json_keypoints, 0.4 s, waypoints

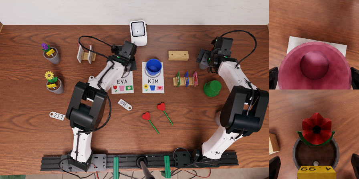R 481 -363 99, 53 -19 -82, -35 -94 -1, 91. L 465 86 63, 44 8 -90, 18 -98 0, 91. Camera 32 51 926, 33 -3 -94, -2 -100 3
{"right": {"points": [417.5, -339.7, 197.5, 500.7, -310.8, 99.0, 462.2, -414.6, 98.2]}, "left": {"points": [412.2, 77.3, 170.3, 474.9, 32.0, 63.2, 454.9, 141.0, 62.7]}}

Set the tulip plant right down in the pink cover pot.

{"right": {"points": [425.7, -341.9, 173.2, 510.7, -313.4, 75.9, 472.0, -417.9, 75.3]}, "left": {"points": [412.2, 77.4, 170.4, 474.9, 31.5, 63.2, 454.9, 141.5, 62.7]}}
